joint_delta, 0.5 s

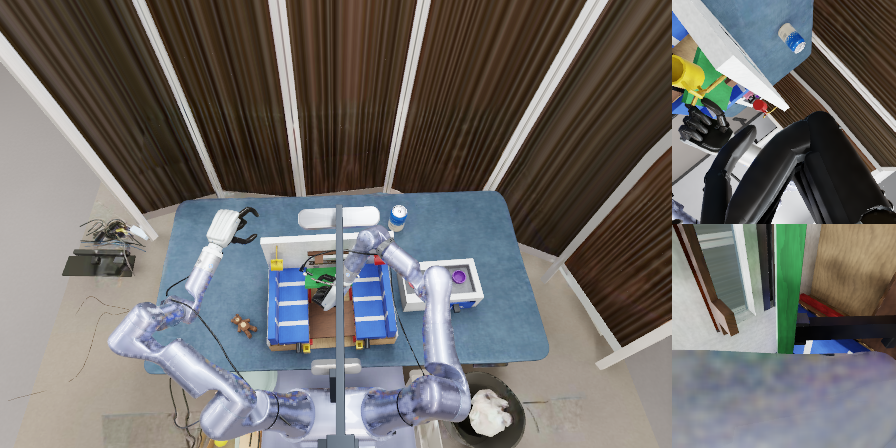R joints 85 -91 59 -47 119 83 -6, 386 54 193, 66 48 -58, -64 -4 -76, 10, tips -16 97 115, -32 108 141, -31 77 88, -46 80 76, -61 81 63. L joints -50 -52 0 -92 70 74 -28, 504 232 377, 20 -87 -45, 78 -13 61, 52, tips 22 88 123, 42 131 141, 32 81 73, 48 82 65, 64 82 55. Camera -92 9 1389, 51 -2 -86, -3 -100 0

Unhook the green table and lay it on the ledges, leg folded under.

R400573469142406330690490i500500500m500500500l500500500 L500500500500500500500503t500501499i500499500m500500500
